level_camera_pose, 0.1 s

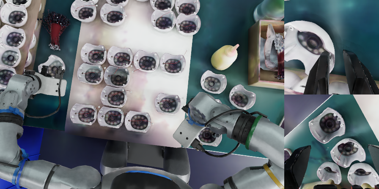R 173 746 19, 22 95 -20, -70 30 65, 81. L -299 823 160, 7 96 27, -21 28 -94, 18. Camera 853, 0 99 14, 100 0 0
R543687255522595480430530565081 L425706290507596527479528406018

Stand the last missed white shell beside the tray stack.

R543687255522595480430530565082 L425701289507596527479528406018
